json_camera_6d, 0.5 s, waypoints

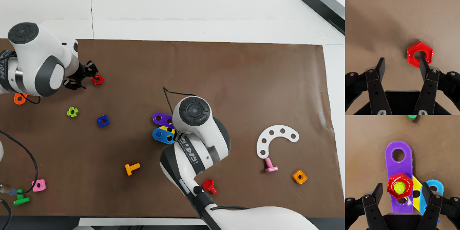R 35 44 711, -3 15 99, -36 92 -15, 74. L -366 -145 744, -3 16 99, 74 -66 12, 59. Camera 760, 2 -15 -99
{"right": {"position": [0.035, 0.044, 0.711], "rotation": [0.933, 0.360, -0.028, -0.359, 0.921, -0.152], "gripper": 0.074}, "left": {"position": [-0.366, -0.145, 0.744], "rotation": [-0.671, -0.734, 0.099, 0.741, -0.660, 0.125], "gripper": 0.059}}

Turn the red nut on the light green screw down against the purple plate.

{"right": {"position": [0.036, 0.044, 0.712], "rotation": [0.721, -0.681, 0.127, 0.692, 0.715, -0.095], "gripper": 0.074}, "left": {"position": [-0.366, -0.145, 0.744], "rotation": [-0.673, -0.733, 0.100, 0.739, -0.662, 0.126], "gripper": 0.059}}
